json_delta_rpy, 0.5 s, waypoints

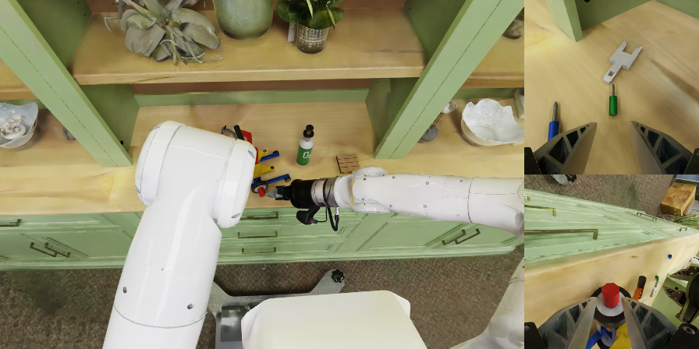R 458 7 51, 30 73 -61, -21 68 70, 28. L 538 273 46, 47 53 -71, 75 -66 0, 32. Camera 85 53 809, 50 -2 -87, -5 -100 0

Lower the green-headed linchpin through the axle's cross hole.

{"right": {"position": {"x": 0.0, "y": 0.0, "z": -0.1}, "rotation": {"roll": 0.0, "pitch": -0.1, "yaw": 0.0}}, "left": {"position": {"x": 0.9, "y": 0.9, "z": -1.5}, "rotation": {"roll": 0.0, "pitch": 0.1, "yaw": -0.1}, "grip": 0.36}}
